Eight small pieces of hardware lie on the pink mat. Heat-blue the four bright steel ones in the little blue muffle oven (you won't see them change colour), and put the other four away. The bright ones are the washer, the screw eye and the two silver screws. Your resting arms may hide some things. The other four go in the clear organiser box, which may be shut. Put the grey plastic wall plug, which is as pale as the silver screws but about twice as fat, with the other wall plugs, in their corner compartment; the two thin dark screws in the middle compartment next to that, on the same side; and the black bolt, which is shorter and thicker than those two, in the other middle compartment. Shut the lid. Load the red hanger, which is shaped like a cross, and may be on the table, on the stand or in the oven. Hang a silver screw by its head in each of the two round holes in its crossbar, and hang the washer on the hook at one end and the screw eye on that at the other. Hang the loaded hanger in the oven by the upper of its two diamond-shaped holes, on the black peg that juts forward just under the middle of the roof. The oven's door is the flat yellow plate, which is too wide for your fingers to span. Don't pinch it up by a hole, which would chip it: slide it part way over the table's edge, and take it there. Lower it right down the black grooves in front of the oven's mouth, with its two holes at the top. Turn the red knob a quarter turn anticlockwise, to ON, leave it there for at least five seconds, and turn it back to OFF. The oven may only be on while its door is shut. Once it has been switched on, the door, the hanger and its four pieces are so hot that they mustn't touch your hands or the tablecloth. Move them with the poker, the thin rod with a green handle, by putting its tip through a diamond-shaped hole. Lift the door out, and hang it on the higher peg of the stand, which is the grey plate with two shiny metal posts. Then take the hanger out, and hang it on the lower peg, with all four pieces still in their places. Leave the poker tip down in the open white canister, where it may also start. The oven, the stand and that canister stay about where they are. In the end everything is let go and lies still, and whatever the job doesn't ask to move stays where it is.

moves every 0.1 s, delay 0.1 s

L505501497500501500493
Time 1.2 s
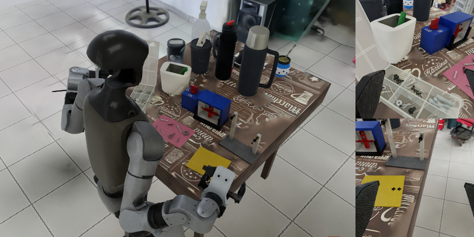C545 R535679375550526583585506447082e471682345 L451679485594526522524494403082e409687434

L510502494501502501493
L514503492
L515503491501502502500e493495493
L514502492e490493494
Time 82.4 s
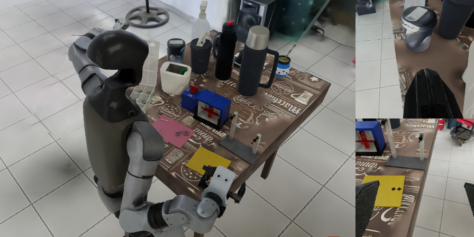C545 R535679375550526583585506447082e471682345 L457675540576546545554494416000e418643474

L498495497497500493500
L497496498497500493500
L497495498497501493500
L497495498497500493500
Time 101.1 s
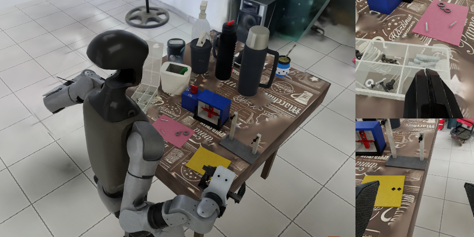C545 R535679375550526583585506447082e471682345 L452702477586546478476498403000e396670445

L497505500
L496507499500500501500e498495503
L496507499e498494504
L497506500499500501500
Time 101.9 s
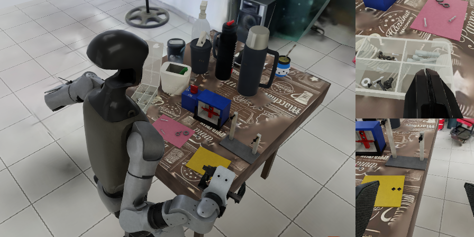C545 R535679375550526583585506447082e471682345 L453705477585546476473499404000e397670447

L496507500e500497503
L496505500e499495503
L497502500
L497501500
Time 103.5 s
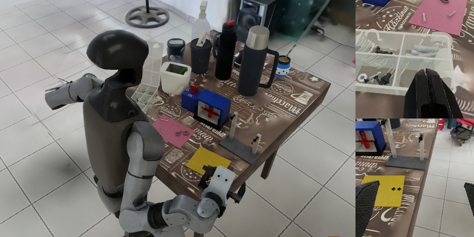C545 R535679375550526583585506447082e471682345 L452707476585547475473498404000e397669448

hold
L500488501500500500514
L500475502500500500505
L502476507499499499513
L504482513498497497511
L503489516497496497508
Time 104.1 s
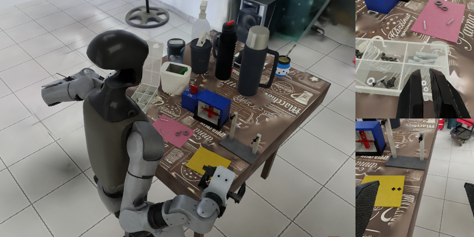C545 R535679375550526583585506447082e471682345 L451701478585546476474498403011e395665448

L500491516497495498500
L500492515497495498500
L500492516497495498500
L501492516497496498500e503493510
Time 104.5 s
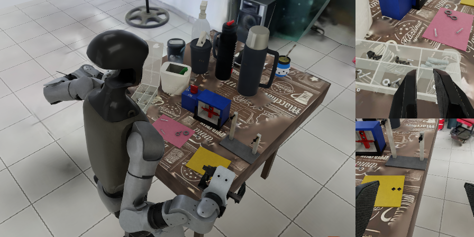C545 R535679375550526583585506447082e471682345 L452698483588543480479496402016e396665451

L501491516497496498519e503492511
L501492515497495497519
L501492515497494496510
L501492516496495497500
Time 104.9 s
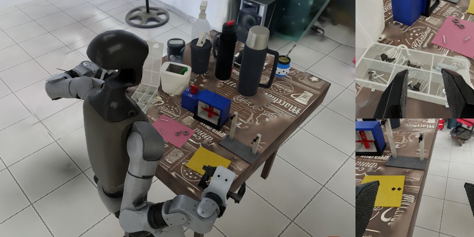C545 R535679375550526583585506447082e471682345 L452695489590540483484493401033e398663454

L502492516496496498500
L501492516496496498500
L501493515496495498500
L501494512497496498500
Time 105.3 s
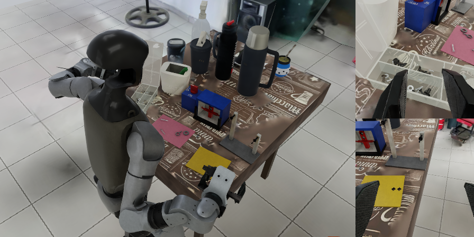C545 R535679375550526583585506447082e471682345 L453692494592536487490490401034e399664457

L502494511497497498519
L502493513497497497519
L503492515497496497510
L502492515497495497500e505494509
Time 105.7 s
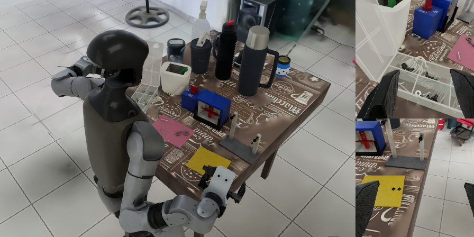C545 R535679375550526583585506447082e471682345 L453689499594532490494487401052e401664459

L503491514496495497500e505493509
L503491515497495496500
L503492513497496496500
L507485523494493493518
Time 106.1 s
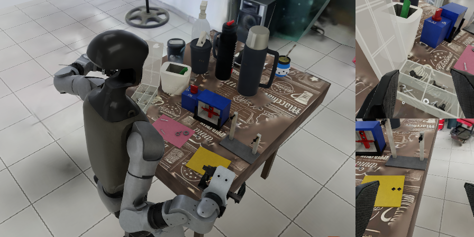C545 R535679375550526583585506447082e471682345 L454687503596527495499483401052e403663462

L511478532492490490518
L513475535490488487519
L512478532490488488511
L511481527491489489505
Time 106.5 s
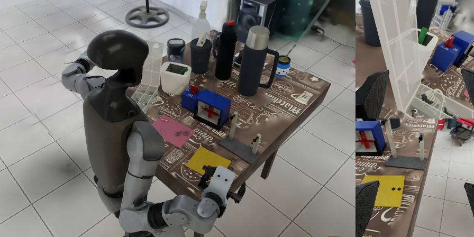C545 R535679375550526583585506447082e471682345 L459679514599513504507475404076e409664466

L511484523493491490500
L512488516495494492500
L513492512496496495500
L509496506497498498500
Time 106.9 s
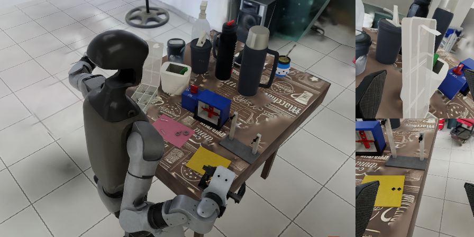C545 R535679375550526583585506447082e471682345 L463673521599502514514466407079e413664469

L512498504
L515498503
L517498502
L517500502
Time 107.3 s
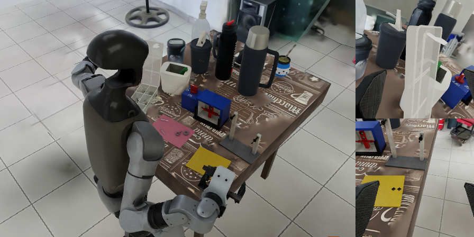C545 R535679375550526583585506447082e471682345 L467673523599500516515464408079e416665471

L518500501
L519500502
L515500501
L515500501
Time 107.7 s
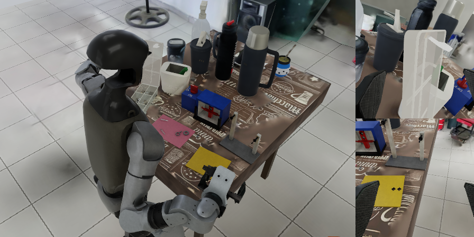C545 R535679375550526583585506447082e471682345 L473673524599500516515464408079e418665472

L515500501
L513499501
L507499500
L501497494
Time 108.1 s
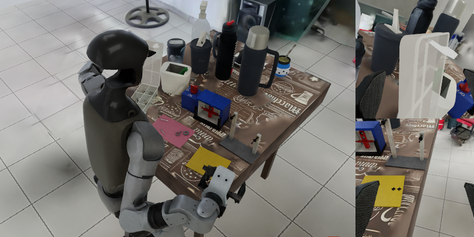C545 R535679375550526583585506447082e471682345 L476673524599501516515463408079e420666472

L499494489
L500489489502502499500
L501484489503503499500
L499485488503503500500
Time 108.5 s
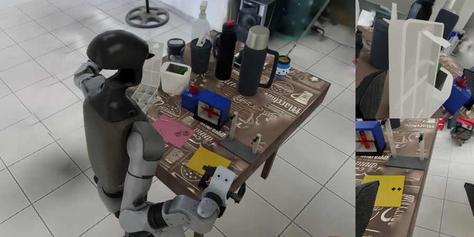C545 R535679375550526583585506447082e471682345 L475674522599503516515463408079e416666470

L500488488503503500500
L500486488503503500500
L499486487503504501500
L499488489503504501500
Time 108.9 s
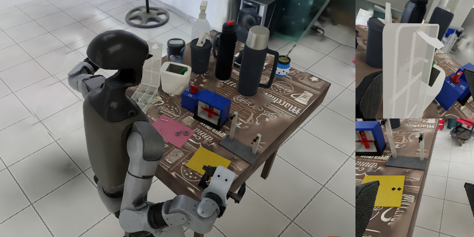C545 R535679375550526583585506447082e471682345 L473672518599505513514464408079e412665468

L500488488503504501500
L498489487504504501500
L497489484504504502500
L498489487504504501500
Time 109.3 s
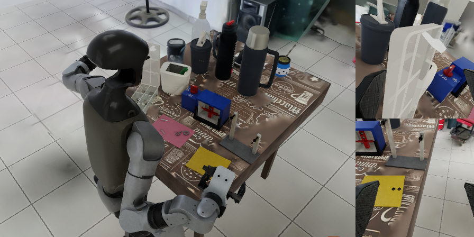C545 R535679375550526583585506447082e471682345 L471671513599508510512466407079e408663466

L499489487504504501500
L498490486504504501500
L497491484503504502500
L497491484504504502500
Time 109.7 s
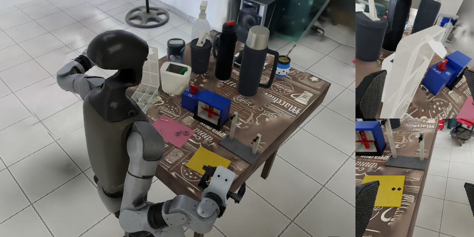C545 R535679375550526583585506447082e471682345 L469670509599511507510469405079e404661464

L497492485504504502500
L496493485504505501500
L495495484503505502500
L495497484504504502500
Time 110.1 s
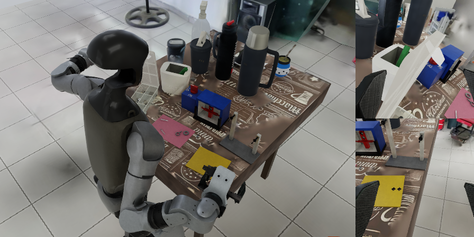C545 R535679375550526583585506447082e471682345 L467669503599514503506472404079e401660461

L496498484504504503500
L496499485504504502500
L495500485504504502500
L495501485504504502500
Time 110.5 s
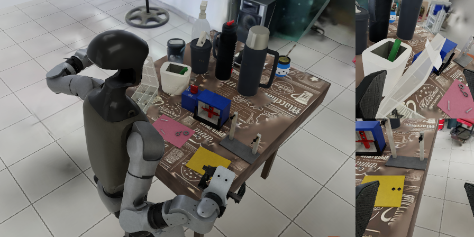C545 R535679375550526583585506447082e471682345 L465669498599517499503474403079e398659457

L495501485504504503500
L495502485504504503500
L495503486504504503500
L495503486505504502500
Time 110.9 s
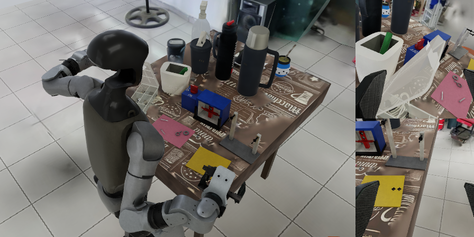C545 R535679375550526583585506447082e471682345 L462671492598520495500476403079e396659454

L495504486505504502500
L495506486504503503500
L495507486504503503500
L495507487504503503500
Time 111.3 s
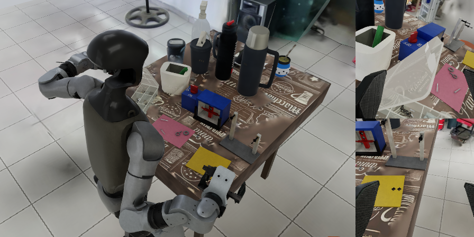C545 R535679375550526583585506447082e471682345 L460673487597523492497480402079e394659450

L495507487504503503500
L495509488504502503500
L495510488504502503500
L495510488504502503500
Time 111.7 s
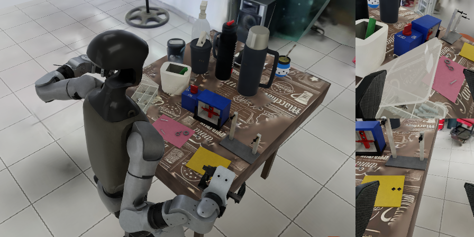C545 R535679375550526583585506447082e471682345 L458675483596526491495483402079e393659446

L496511487503503504500
L496512487503503504500
L496513488503503503500
L495514488503503503500
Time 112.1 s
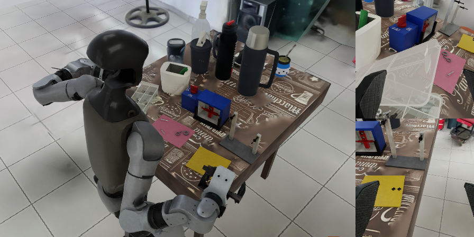C545 R535679375550526583585506447082e471682345 L457679479595530490494486401079e392660443

L495514489503503504500
L496515489503503504500
L496515489503503503500
L496516489502503503500
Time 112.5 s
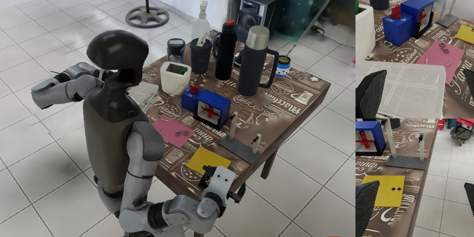C545 R535679375550526583585506447082e471682345 L455683476594533488491489401079e391661440

L496516490502503504500
L496517491502503504500
L496517491503502504500
L496517491503502503500
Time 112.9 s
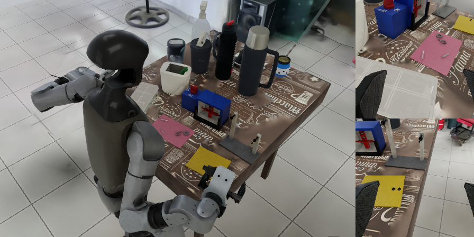C545 R535679375550526583585506447082e471682345 L454688473592536486489491401079e391662438

L496517492503503503500
L497518493502503504500
L497517494502503504500
L497516494502502503500
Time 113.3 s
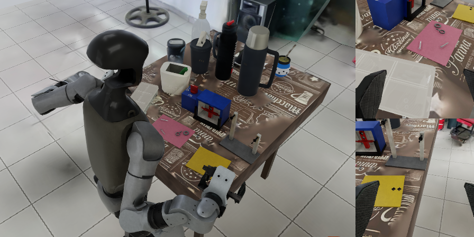C545 R535679375550526583585506447082e471682345 L453694470591540485487494401079e392664437

L497513495501502502500e503509496
L498512496501502502500
L499512496501502503500
L498512496501502503500
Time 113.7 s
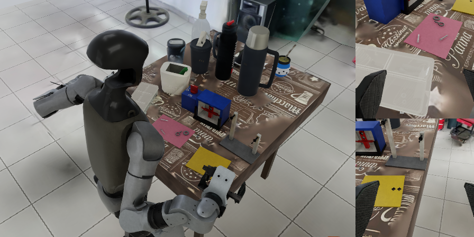C545 R535679375550526583585506447082e471682345 L452698469590542485485496401079e392667436

L499511496501502502500
L499510497
L499509497501502502500
L499508497
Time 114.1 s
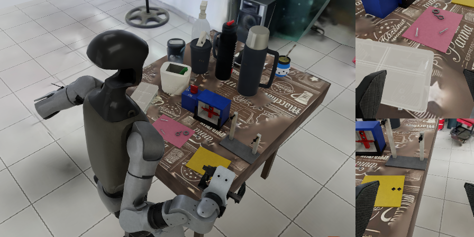C545 R535679375550526583585506447082e471682345 L452701469589543484484497401079e393668435

L499507497
L500506497
L499507497500501501500
L500507497501501502500
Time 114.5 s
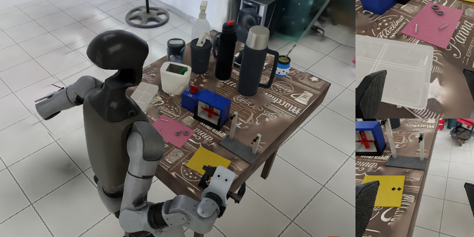C545 R535679375550526583585506447082e471682345 L451702468588544484483498402079e393669435

L500508497
L500507497
L500507498500502501500
L500507498
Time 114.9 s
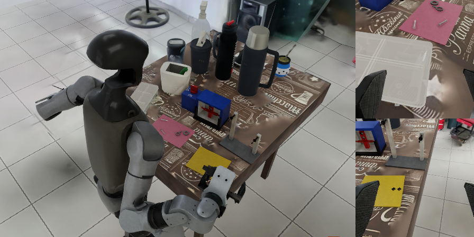C545 R535679375550526583585506447082e471682345 L451704468587546483482498402079e394669435

L499507497501502501500
L499507497
L499506497
L500505497
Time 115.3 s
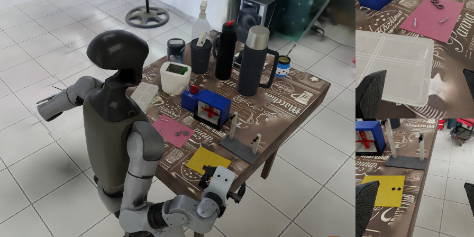C545 R535679375550526583585506447082e471682345 L451705468588545483481500402079e394670436

L499505497
L499505497
L499504497
L499504497498500502500
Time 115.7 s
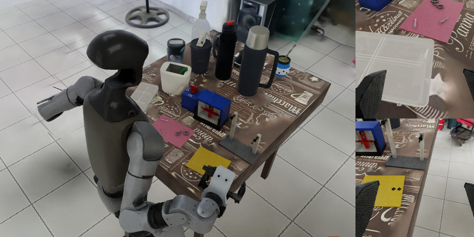C545 R535679375550526583585506447082e471682345 L451705468588545483481501402079e394670436

L499504497498500502500
L499504497498500502500
L499505497498501502500
L499505497498501502500
L499504497
L499504497
L499504497
L499504497
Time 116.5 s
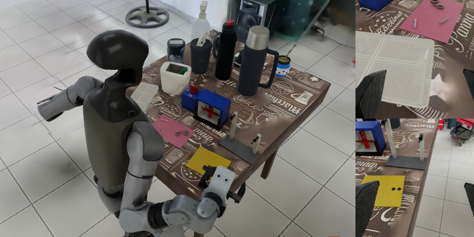C545 R535679375550526583585506447082e471682345 L452705468588545483481501402079e394671436

L499504497
L499504497
L499504497
L499504497
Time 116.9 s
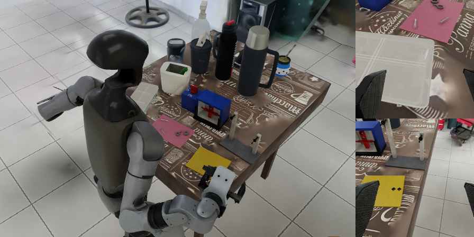C545 R535679375550526583585506447082e471682345 L452705468588545483481501402079e394671436

L499504497
L499504497
L499504497
L499504497
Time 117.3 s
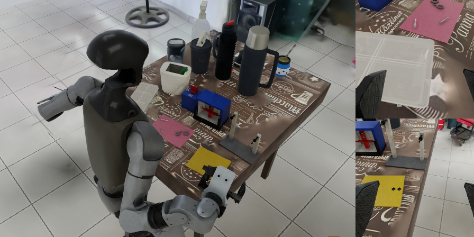C545 R535679375550526583585506447082e471682345 L452705468588545483481501402079e394671436

L499504497
L499504497
L499504497
L499504497
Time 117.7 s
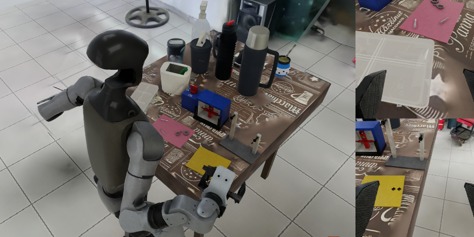C545 R535679375550526583585506447082e471682345 L452705468588545483481501402079e394671436

L499504497
L499504497
L499504497
L499504497
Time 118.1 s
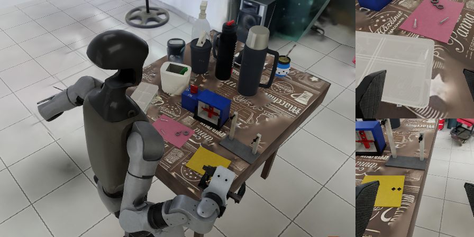C545 R535679375550526583585506447082e471682345 L452705468588545483481501402079e394671436

L499504497
L499504497
L499504497
L499504497
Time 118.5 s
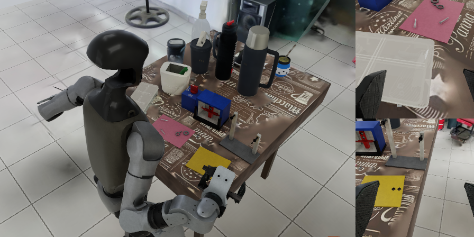C545 R535679375550526583585506447082e471682345 L452705468588545483481501402079e394671436

L499504497
L499504497
L498504497
L499504497
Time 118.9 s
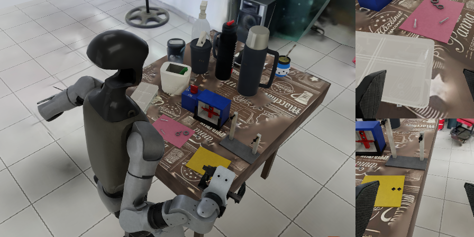C545 R535679375550526583585506447082e471682345 L452705468588545483481501402079e394671436

L499504497
L499504497
L499504497
L499504497
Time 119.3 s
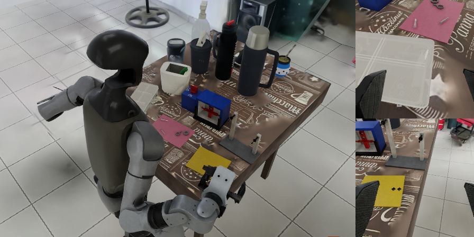C545 R535679375550526583585506447082e471682345 L452705468588545483481501402079e394671436

L498504497
L499504497
L499504497
L499504497
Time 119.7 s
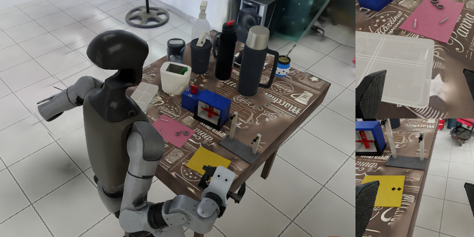C545 R535679375550526583585506447082e471682345 L452705468588545483481501402079e394671436

L499504497
L499504497
L498504497
L498504497
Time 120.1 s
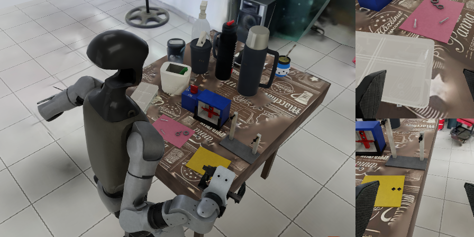C545 R535679375550526583585506447082e471682345 L452705468588545483481501402079e394671436

L499504497
L499504497
L499504497
L496493498
L493482498
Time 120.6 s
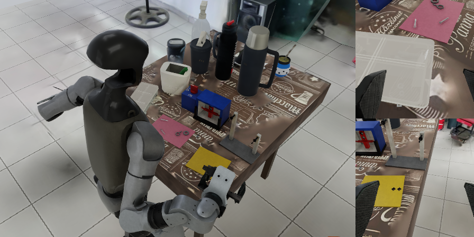C545 R535679375550526583585506447082e471682345 L452705468587546483481500402079e394670436

L493477499
L497474503
L500483503
L501490502
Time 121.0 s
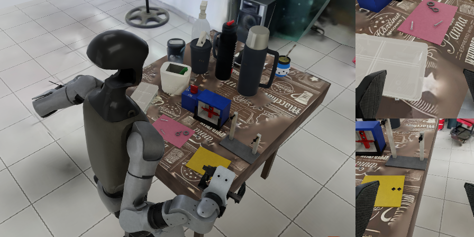C545 R535679375550526583585506447082e471682345 L449700468586548482480498402079e392666435

L501495501
L501497500
L501497501
L501497501
L501497501
L501497501
L501497501
L501497501
L501497501
L500498500
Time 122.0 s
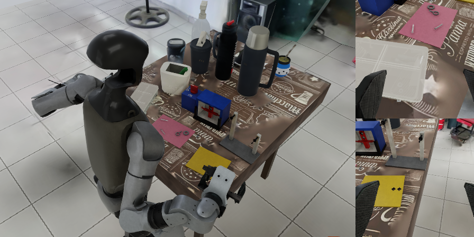C545 R535679375550526583585506447082e471682345 L449698468586547482480498402079e392665435

hold
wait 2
R500500515499500500492
R499501529499501500492
R498502541499501500485
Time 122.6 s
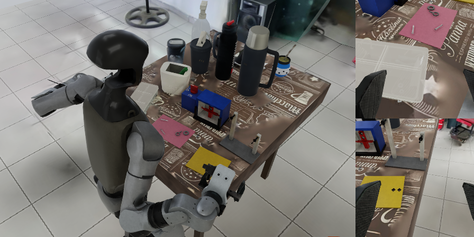C545 R535679378550527582584506447077e471683346 L449698468586547482480499402079e392665435

R497504543498501501489
R497505543498501501494
R497505530
R496506530498500501489e503504506
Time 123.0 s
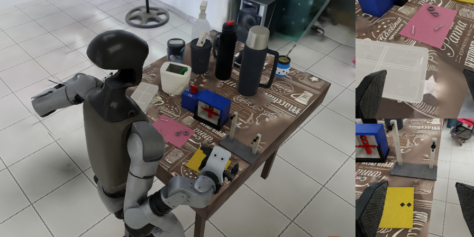C545 R534680392551528581584505445065e473686350 L449698468587547482480499402079e392665435

R496508534498501500489e503494491
R494508543499500500494
R492504535
R491504536502498500491
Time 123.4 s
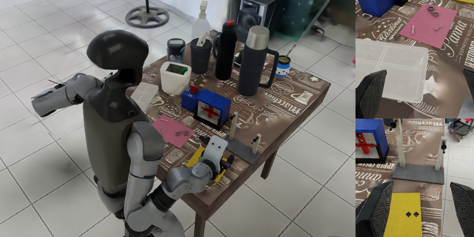C545 R534683402553532578582503443054e475685348 L449698468587547482480499402079e392665435

R492507537501499500491
R490510543500499500495
R492507532
R491511530499499500491
